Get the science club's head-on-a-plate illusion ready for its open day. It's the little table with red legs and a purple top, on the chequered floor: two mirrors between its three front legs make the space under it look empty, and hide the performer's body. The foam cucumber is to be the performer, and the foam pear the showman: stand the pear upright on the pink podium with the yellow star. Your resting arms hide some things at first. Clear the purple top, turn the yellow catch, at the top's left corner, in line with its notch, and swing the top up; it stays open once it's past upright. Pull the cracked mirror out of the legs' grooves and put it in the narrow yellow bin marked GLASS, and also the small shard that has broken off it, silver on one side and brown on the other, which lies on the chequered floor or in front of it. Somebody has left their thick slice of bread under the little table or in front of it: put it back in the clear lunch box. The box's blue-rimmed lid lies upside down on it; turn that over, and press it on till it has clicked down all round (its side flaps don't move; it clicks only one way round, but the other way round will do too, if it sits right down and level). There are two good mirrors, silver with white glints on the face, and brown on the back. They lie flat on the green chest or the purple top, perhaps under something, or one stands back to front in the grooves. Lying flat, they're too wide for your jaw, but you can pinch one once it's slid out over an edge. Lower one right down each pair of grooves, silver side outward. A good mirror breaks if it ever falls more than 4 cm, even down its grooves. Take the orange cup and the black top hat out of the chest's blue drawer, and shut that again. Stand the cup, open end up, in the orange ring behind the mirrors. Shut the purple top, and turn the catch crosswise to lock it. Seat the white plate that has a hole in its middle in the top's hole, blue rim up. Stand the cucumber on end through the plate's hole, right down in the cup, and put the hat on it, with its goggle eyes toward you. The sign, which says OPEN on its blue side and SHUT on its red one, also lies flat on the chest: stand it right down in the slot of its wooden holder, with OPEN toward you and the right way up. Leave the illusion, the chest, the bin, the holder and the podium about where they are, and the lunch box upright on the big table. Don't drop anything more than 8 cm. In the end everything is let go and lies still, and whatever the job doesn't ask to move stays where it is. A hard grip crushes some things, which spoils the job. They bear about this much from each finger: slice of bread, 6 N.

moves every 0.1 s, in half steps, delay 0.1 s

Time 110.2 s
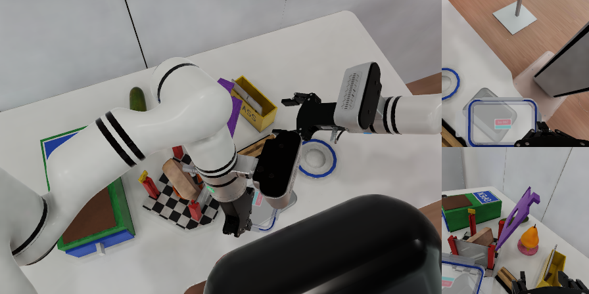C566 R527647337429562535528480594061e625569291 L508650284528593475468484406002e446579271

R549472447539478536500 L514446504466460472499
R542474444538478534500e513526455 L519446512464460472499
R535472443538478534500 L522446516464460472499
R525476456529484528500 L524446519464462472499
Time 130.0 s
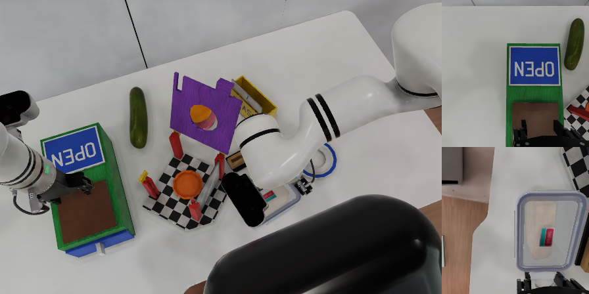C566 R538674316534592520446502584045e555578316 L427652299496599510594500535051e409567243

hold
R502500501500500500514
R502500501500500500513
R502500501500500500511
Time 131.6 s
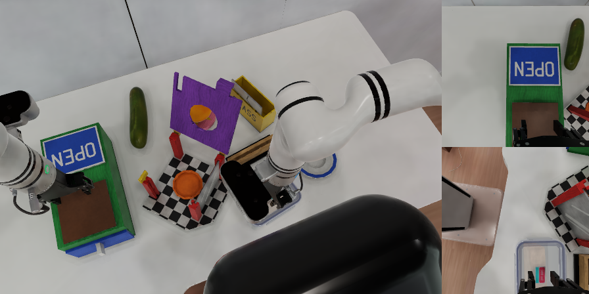C566 R521671305500600500447500585034e571579318 L427652299496599510594500535051e409567243

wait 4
R501502498
R501504498
R501508498
R500508500
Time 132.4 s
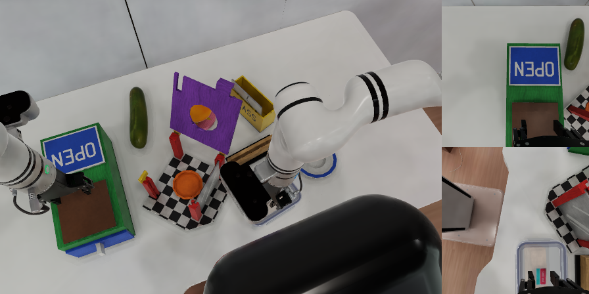C566 R521671305500600500447500585034e571579317 L427652299496599510594500535051e409567243

R501508503
R501508503
R501508503
R501508503
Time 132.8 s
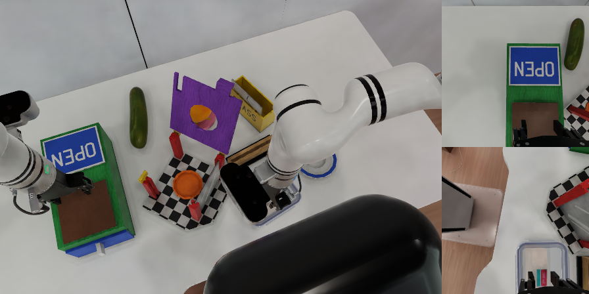C566 R521673305500600499447500585034e571580317 L427652299496599510594500535051e409567243

R502508501
R502508501
R500500500
hold
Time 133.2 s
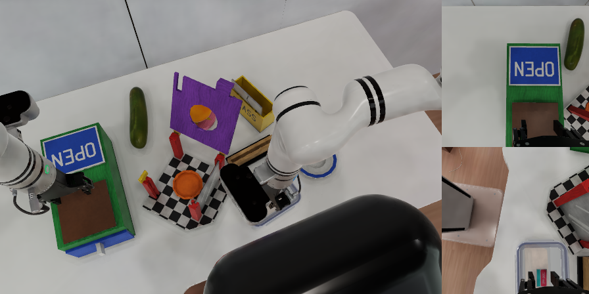C566 R521673305500600499447500585033e571580317 L427652299496599510594500535051e410568244

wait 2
R502480501 L495510517
R504460502 L488520532
R536454518 L486532548
R572460531 L485540555
R603474540 L492542538
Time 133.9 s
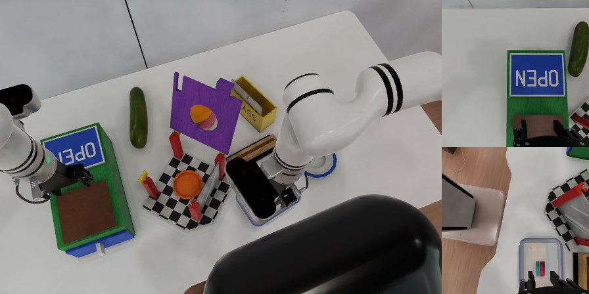C566 R525666305499600499446500584033e576576318 L424657306496599510594500535051e412570247

R608482542 L500540520
R613486542 L501524507
R613484542 L501508503
R610486538e602468455
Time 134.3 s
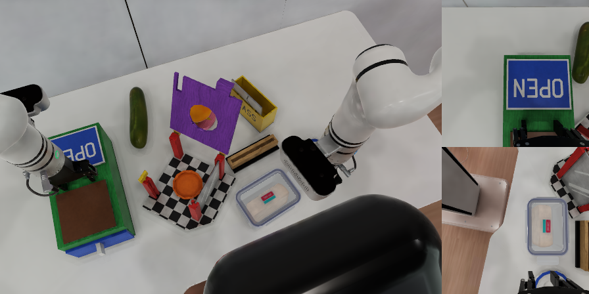C566 R545663313499600499445500584033e596569315 L424664309496599510594500535051e416573251

R608486538e591468450
R587490526
R569492521
R532494512
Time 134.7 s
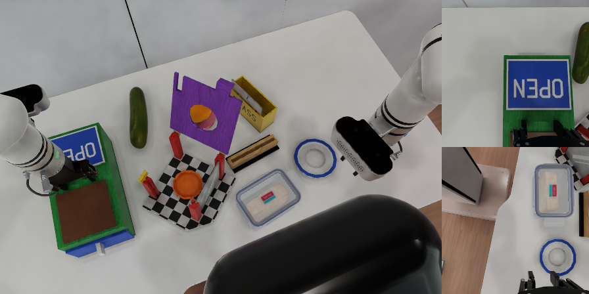C566 R563660319500600500446500584033e611563308 L424664309496599510594500535051e416573251

R515498504
hold
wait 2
L499502502
L499504502
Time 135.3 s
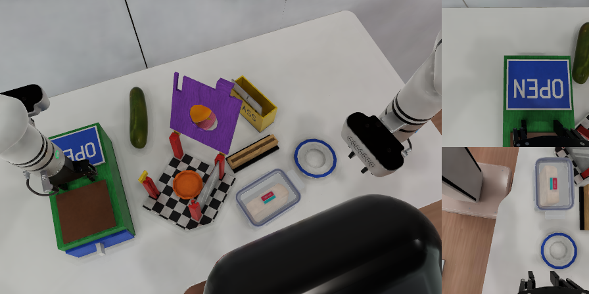C566 R566660320500600500447500585033e614561306 L424664310496599510594500535051e416574251

L500506500
L500506500
L500508500
L500508500
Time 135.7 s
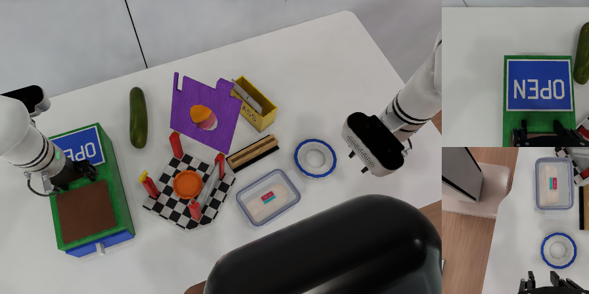C566 R566660320500600500447500585033e614561306 L424665310496599510594500535051e416574251

L501506498
L500500500
hold
L500498500
L501496498
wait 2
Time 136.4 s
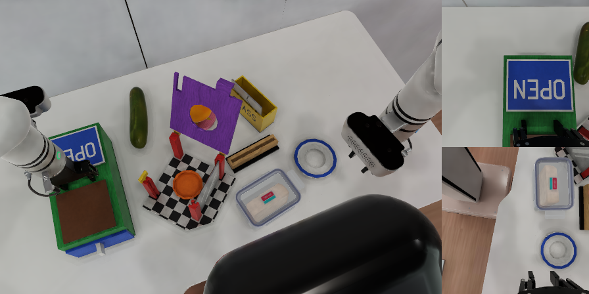C566 R566660320500600500447500585033e614561306 L424665310496599510594500535051e416574251

L502504496
L502510494
L504512485
L509510473
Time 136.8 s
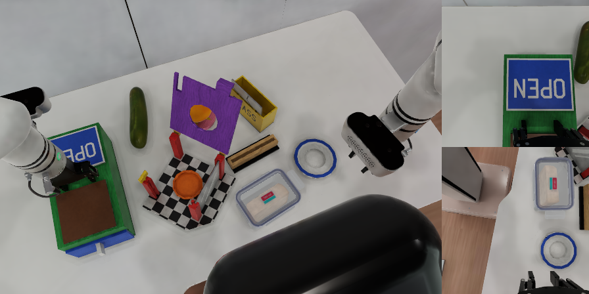C566 R566660320500600500447500585033e614561306 L424665309496599511594500535051e416574250

L512506466
L511504464
L508504466
L503508477
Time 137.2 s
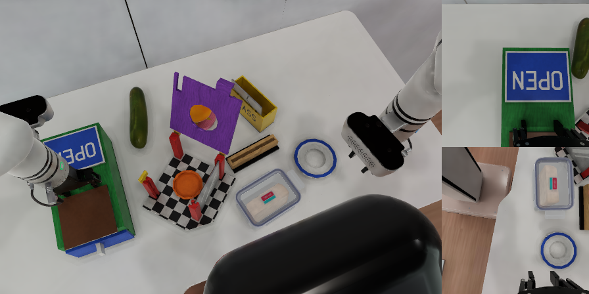C566 R566660320500600500447500585033e614561306 L426665306496599512594500535051e414575247

L502508481
L502508479
L504506476
L505508474
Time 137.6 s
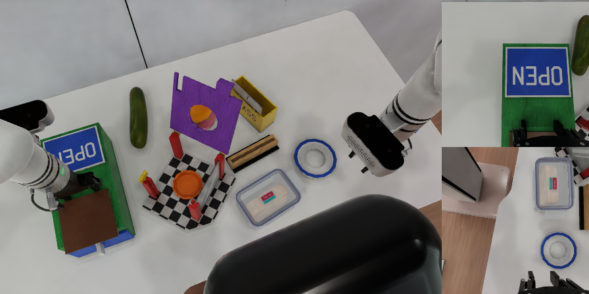C566 R566660320500600500447500585033e614561306 L427665304496599512594500534051e413575245

L505506474
L502506479
L500508485
L501506487
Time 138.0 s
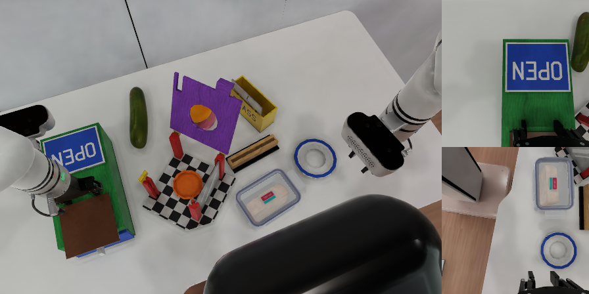C566 R566660320500600500447500585033e614561306 L427665302496599512594500534051e412575244

L501506487
L500500500500500500500
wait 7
L500482500500500500493
L499464502501498498493
L499442502514488488478
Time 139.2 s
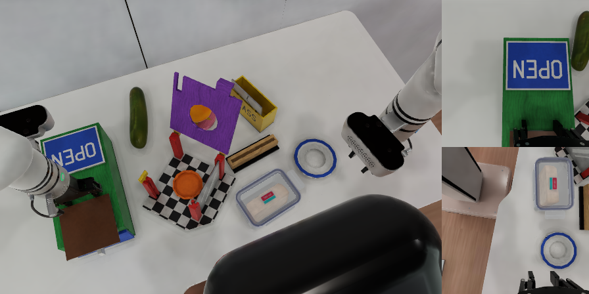C566 R566660320500600500447500585033e614561306 L428663301496599512594499535048e411574242

L502428496526478481481
L497452472532470477482
L500480459533468475492
L501500446532466472500
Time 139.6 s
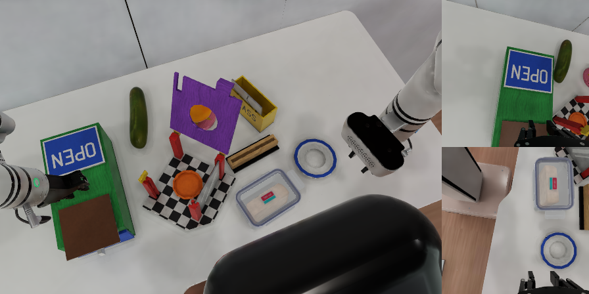C566 R566660320500600500447500585033e614561306 L430652300508595530585478547025e405571226

L502500449533466473500
L504502445533466473500e544538332
L507502444534466471500e568540336
L508504445533464469500
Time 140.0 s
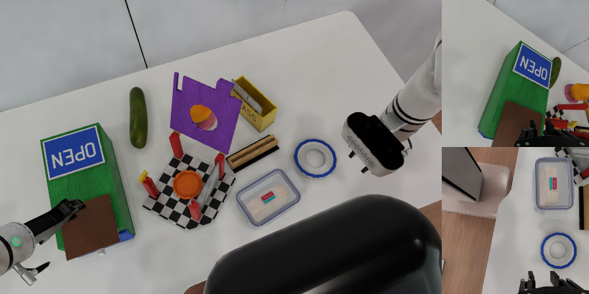C566 R566660320500600500447500585033e614561306 L431651291516582555567450555023e409576195

L510502446533464469500
L507500459528470475500
L501502468519474480500
L499498476518478484500
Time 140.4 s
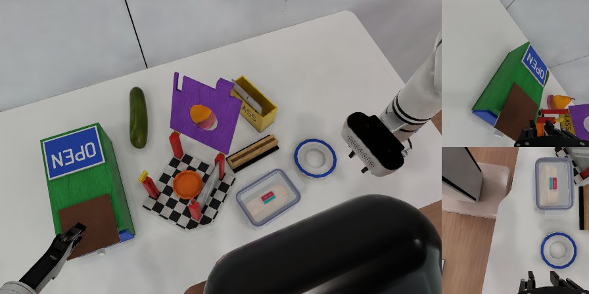C566 R566660320500600500447500585033e614561306 L434651281516565574545428553023e426580171

L502500475516480483500
L503504468524472475500
L508508460533466469500
L512522462535462463500
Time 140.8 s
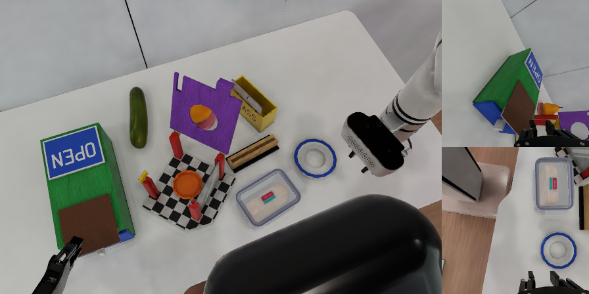C566 R566660320500600500447500585033e614561306 L434652275512551585529416546023e445587164

L508530471535464465500
L504536485528472475500
L502538494520480483500
L501520503513490490500
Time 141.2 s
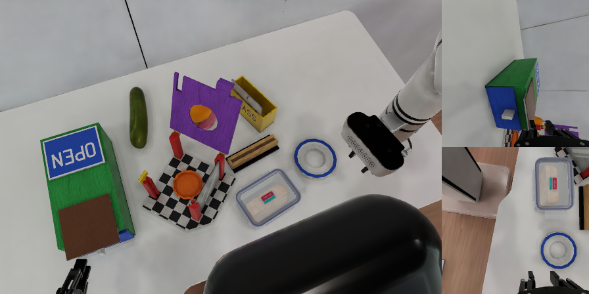C566 R566660320500600500447500585033e614561306 L436660269501531595503405531023e469599168

L499502506506496496500
L498496504
hold
hold
